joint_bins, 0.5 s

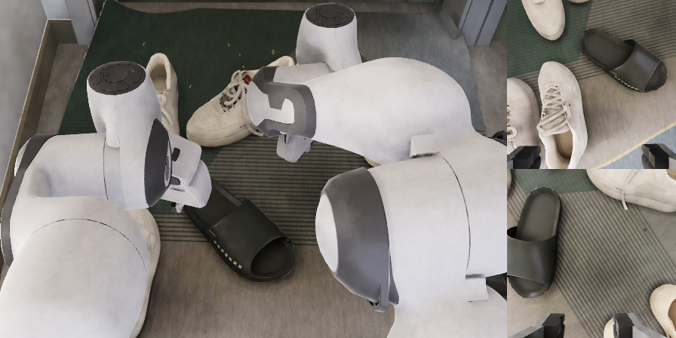R joints 14 4 -6 -131 0 135 -3, 519 -140 237, 0 0 -100, 82 -57 0, 36. L joints 19 -33 -32 -156 -21 126 64, 357 132 286, 1 -1 -100, -26 -96 0, 76. Camera -170 -31 1133, 57 0 -82, 0 -100 0

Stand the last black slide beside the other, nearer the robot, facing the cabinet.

141 145 138 124 126 151 164 124 151 124 146 132 138 118 126 254
